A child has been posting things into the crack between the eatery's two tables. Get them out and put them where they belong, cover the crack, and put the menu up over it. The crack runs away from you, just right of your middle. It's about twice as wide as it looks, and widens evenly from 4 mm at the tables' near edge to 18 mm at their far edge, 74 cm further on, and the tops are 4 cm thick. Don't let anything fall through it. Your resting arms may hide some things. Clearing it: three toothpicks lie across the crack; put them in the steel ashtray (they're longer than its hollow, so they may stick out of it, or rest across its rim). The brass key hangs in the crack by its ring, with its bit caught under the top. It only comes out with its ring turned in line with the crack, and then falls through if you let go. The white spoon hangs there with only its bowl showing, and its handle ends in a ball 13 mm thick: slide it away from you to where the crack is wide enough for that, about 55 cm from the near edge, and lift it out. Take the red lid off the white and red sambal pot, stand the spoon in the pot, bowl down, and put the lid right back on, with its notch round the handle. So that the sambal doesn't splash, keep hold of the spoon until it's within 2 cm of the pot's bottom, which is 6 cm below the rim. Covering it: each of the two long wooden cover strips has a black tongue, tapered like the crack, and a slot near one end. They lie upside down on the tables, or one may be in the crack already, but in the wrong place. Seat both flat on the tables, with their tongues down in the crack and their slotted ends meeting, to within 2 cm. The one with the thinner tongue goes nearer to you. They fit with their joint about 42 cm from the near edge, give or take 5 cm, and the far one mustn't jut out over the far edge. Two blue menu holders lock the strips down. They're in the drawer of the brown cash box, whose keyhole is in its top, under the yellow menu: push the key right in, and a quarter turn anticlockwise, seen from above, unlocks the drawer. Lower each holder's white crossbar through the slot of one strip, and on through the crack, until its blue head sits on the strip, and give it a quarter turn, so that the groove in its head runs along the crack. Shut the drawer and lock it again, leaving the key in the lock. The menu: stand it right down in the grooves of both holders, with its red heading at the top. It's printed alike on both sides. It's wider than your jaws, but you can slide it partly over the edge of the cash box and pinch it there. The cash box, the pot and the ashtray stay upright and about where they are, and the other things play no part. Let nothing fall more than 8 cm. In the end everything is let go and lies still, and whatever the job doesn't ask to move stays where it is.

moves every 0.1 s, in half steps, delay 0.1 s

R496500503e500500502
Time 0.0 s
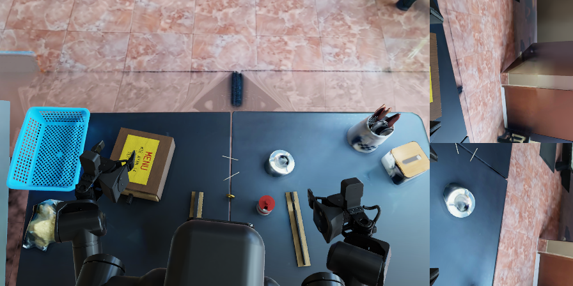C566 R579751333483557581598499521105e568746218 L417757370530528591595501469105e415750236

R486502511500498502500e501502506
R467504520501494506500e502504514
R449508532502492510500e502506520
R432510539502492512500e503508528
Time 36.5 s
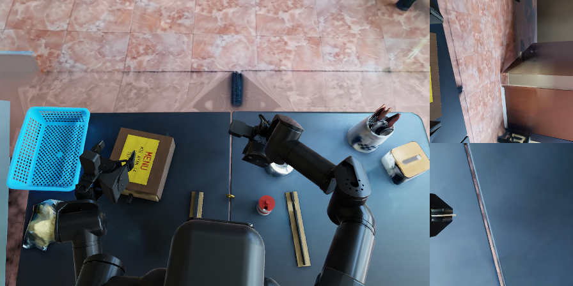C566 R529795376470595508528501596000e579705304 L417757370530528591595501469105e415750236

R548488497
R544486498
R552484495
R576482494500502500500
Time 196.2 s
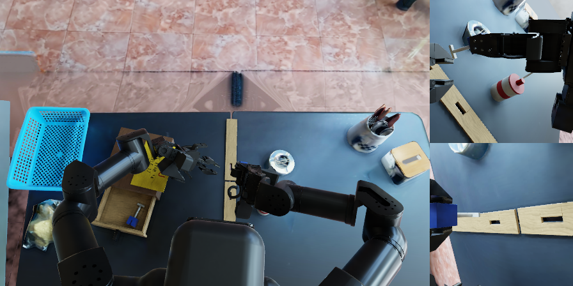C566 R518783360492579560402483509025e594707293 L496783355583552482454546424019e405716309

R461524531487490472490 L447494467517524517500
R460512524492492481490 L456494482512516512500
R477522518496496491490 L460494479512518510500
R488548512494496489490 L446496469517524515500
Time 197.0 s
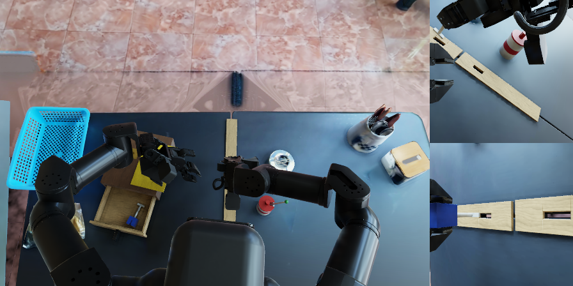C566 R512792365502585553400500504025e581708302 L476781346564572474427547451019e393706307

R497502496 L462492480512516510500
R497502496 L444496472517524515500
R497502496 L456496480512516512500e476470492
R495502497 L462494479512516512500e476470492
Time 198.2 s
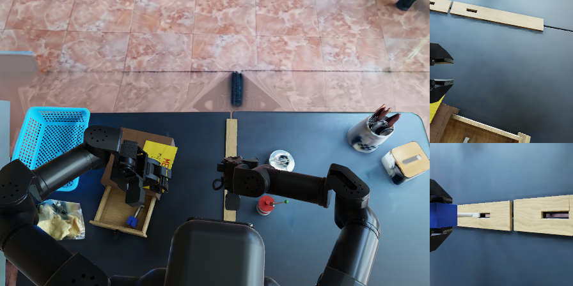C566 R512792365502585553400500504025e580708302 L448778333532593481405532496019e378693297

L464502482512518512500
L449512477517524517500
L440526472522526518500
L446534473519526517500
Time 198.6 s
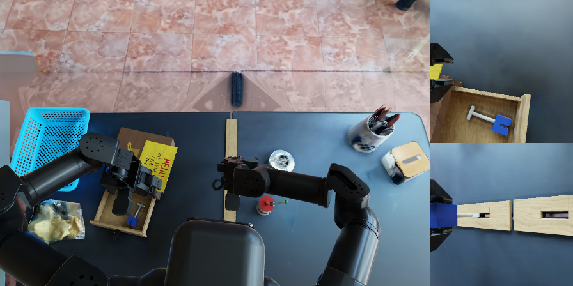C566 R512792365502585553400500504025e580708302 L438781330519598490403521514019e374691292

L472524479510516510500
L476522482508514509500
L471526485512514510500
L470528481510514510500
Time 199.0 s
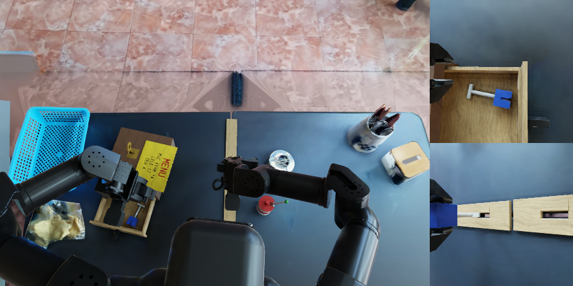C566 R512792365502585553400500504025e580708302 L431786327510599497404511527019e371691289

L481522483507510507500
L486518488505508507500
L486514488505508505500
L488512490503506506500
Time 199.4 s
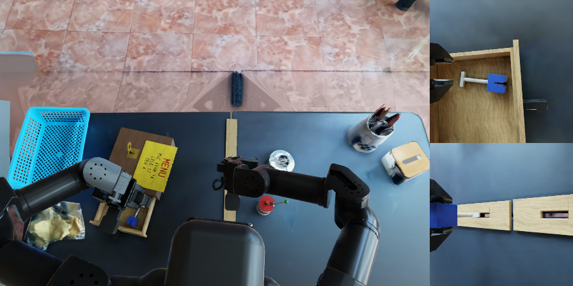C566 R512792365502585553400500504025e580708302 L427789325505600502406504535019e370691286

L488512492503504504500
L491510494503504504500
L492508491503504504500
L493508493
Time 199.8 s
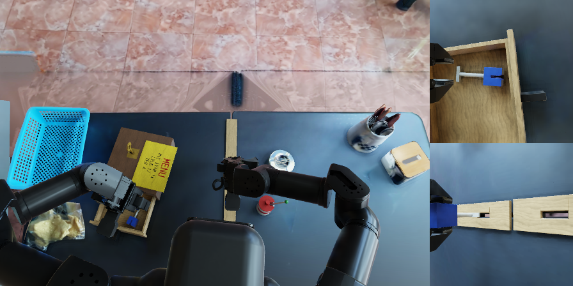C566 R512792365502585553400500504025e580708302 L426791324503600504407502537019e369692285

L491510494503504504500
L493508495
L497504494
L499502496
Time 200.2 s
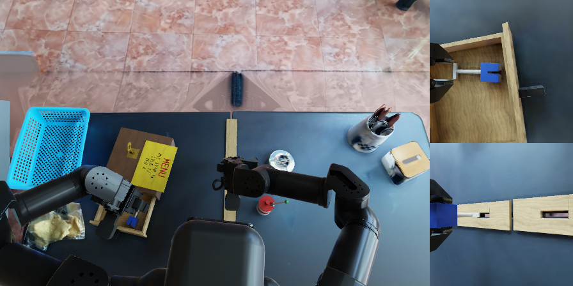C566 R512792365502585553400500504025e580709302 L424792324502600505408500539019e369692285

L499502496
hold
L498502498
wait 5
R500504500
R500506498
R499508496502502500490
R502510498
R499512496
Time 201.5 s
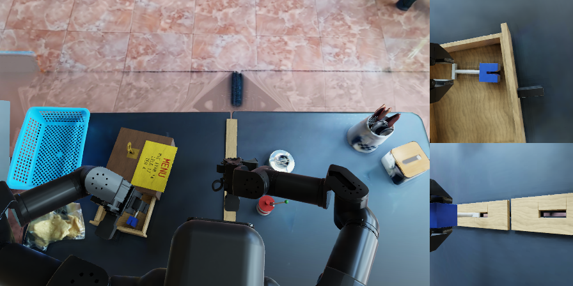C566 R511793364502584554400500504025e580709302 L424792324502600505408500539019e369692285

R500510498
R502510502
R502508502
R502508500
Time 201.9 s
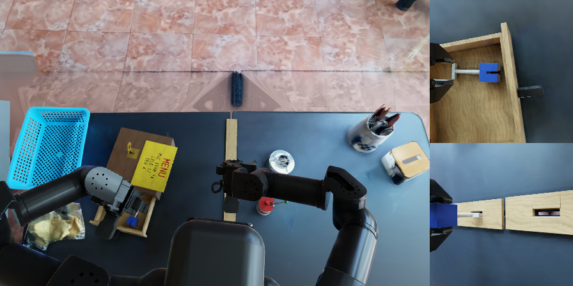C566 R511795363502584553400500504025e580710302 L424792324502600505408500539019e369692285

R502508498
R504508497
R504510499
R502514500
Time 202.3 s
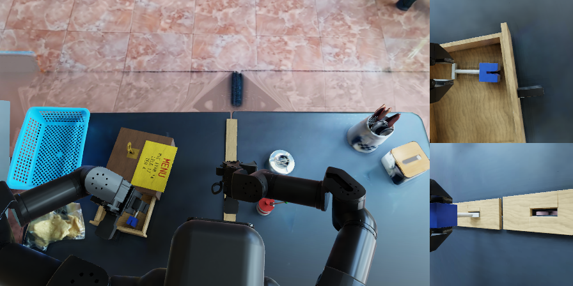C566 R511796363502584554400500504025e579711302 L424792324502600505408500539019e369692285

R502512498
R502510500
R502510502
R502512502
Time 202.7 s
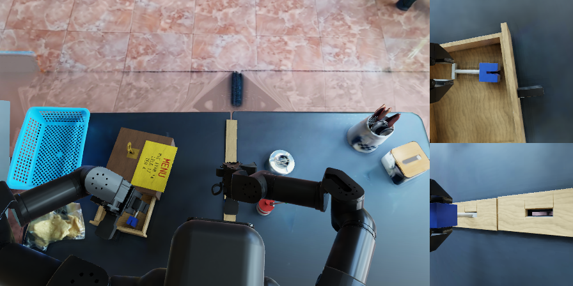C566 R511798363502584554400500504025e579712301 L424792324502600505408500539019e369692285

R502508502
R503508504
R503510504
R502512502
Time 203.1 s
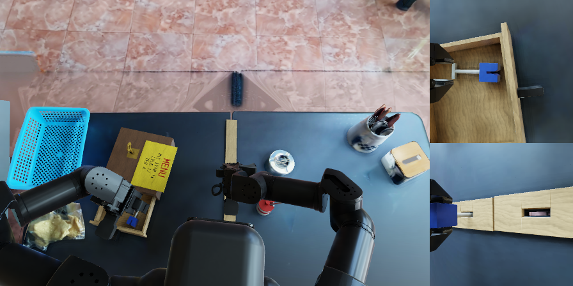C566 R511800363502584554400500504025e578713301 L424792324502600505408500539019e369692285

R502510502
R503510504
R503510506498500500490
R503512506
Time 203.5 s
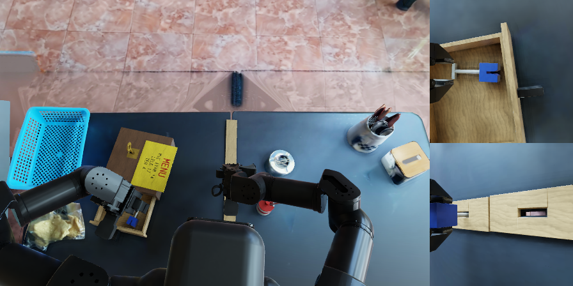C566 R511802363501585553400499504025e577713301 L424792324502600505408500539019e369692285

R503506506
R503506506494502499490
R503510506490502500490
R502506514492500501490
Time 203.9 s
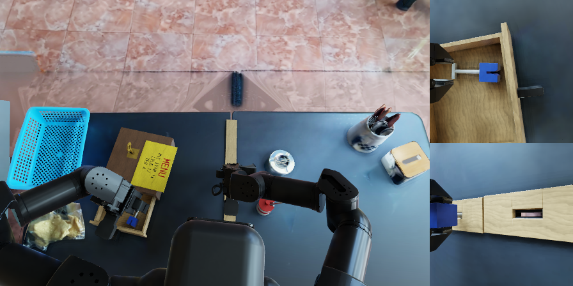C566 R511805363502587549400500504025e576713302 L424792324502600505408500539019e369692285

R502500512
R504500511494502499490
R502502512490502500490
R501502518490502500490
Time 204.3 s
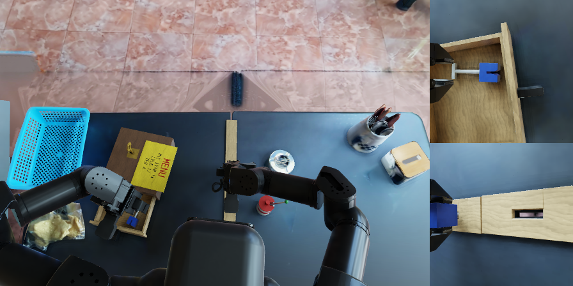C566 R511806363502590543400500504025e574713303 L424792324502600505408500539019e369692285

R503498516
R502500514494500501490
R502504512490500502490
R503502516490502500490
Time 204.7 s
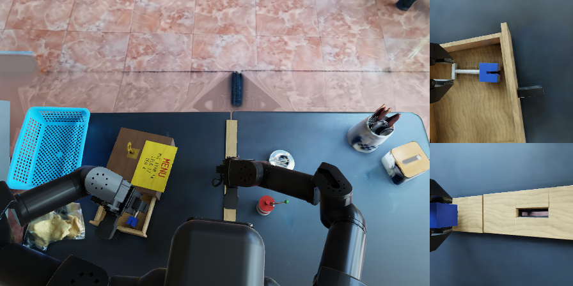C566 R511807364501593537400500504025e571712305 L424792324502600505408500539019e369692285

R502498514
R502500514496500501490
R502504512494500501490
R504502511
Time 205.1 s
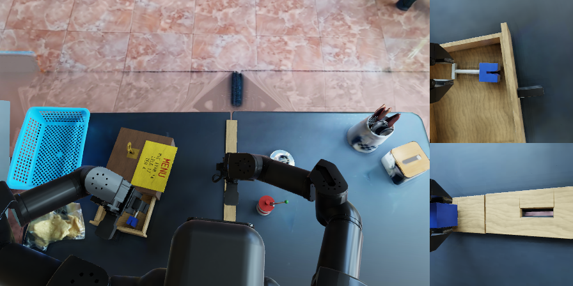C566 R511808366501595533400500504025e569711306 L424792324502600505408500539019e369692285

R503502508
R503504506
R501506504
R502508502
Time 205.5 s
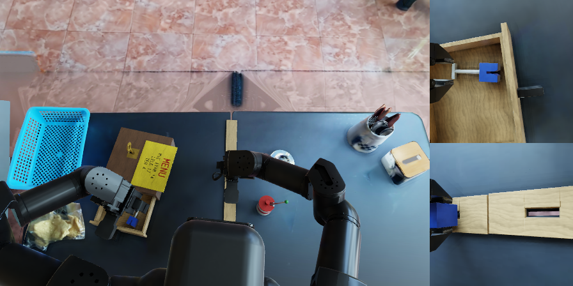C566 R511809367501595533400499504025e568711306 L424792324502600505408500539019e369692285

R502508502
R502508502
R500500500
hold
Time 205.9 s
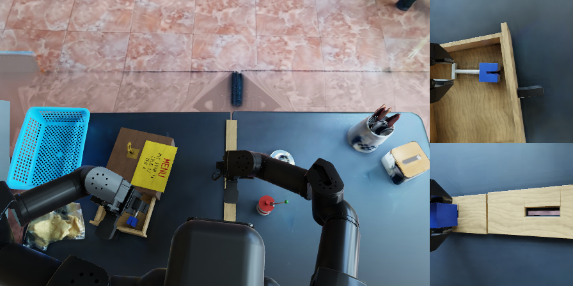C566 R511809367501595532400500504025e567711306 L424792324502600505408500539019e369692285

hold
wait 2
R500500500500492500490
R500500500500484500490
R500500502500472500490
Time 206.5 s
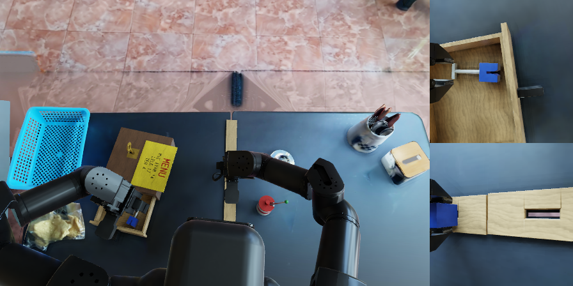C566 R511809367498594533400500496025e567710307 L424792324502600505408500539019e369692285

R500500500500464500490
R502500500500462500490
R502500500500462500490
R502500500500462498490
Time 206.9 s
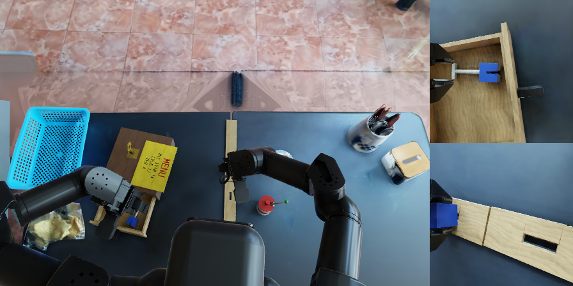C566 R511809367490594532404499473025e567706309 L424792324502600505408500539019e369692285

R502500500500462498490
R500500500500460498490
R500500502500460498490
R502500502500462498490
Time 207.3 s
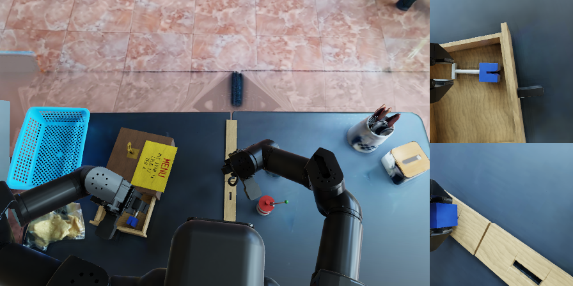C566 R511809367482594527415499447025e566702311 L424792324502600505408500539019e369692285

R502500500500462498490
R502500500500462498490
R502500502500462498490
R503500504502462500490
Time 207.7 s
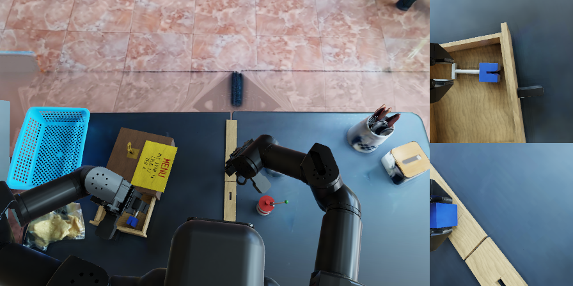C566 R511809366475595521433499426025e565699312 L424792324502600505408500539019e369692285

R503500504502462500490
R503500504502462498490
R503500504502462498490
R503500506502462500490
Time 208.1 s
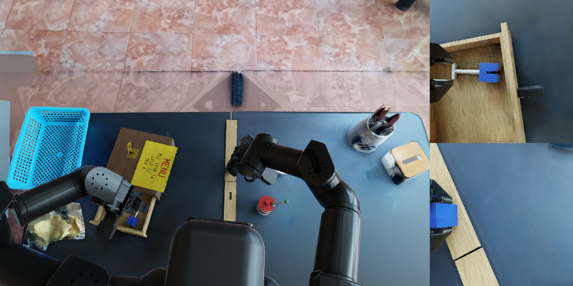C566 R511809366470595513456499410025e563696313 L424792324502600505408500539019e369692285

R503500506502462500490
R503500506502462498490
R503500506502462498490
R503500506502466500490e500510498
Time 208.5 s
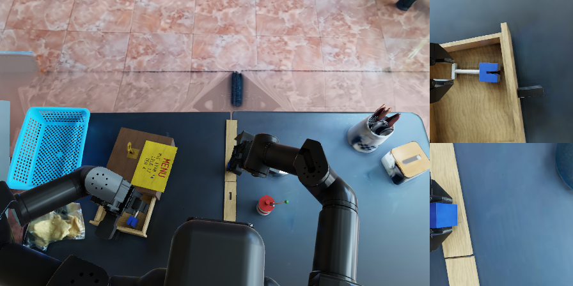C566 R511809366468595504483498401025e562695314 L424792324502600505408500539019e369692285

R503500506502470500490e501514496
R501500506502486502490
R501500506
R501500504
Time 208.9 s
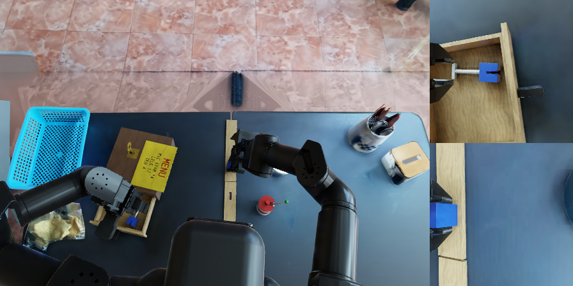C566 R511809366467594501496499400025e562696313 L424792324502600505408500539019e369692285

R503500504
R503500504
R503500504
R503500504
R503500504
R503500504500500500519 L500502498496500501500
R503500504500500500519 L498502498492500503500
R503500504500500500517 L500500500494500503500
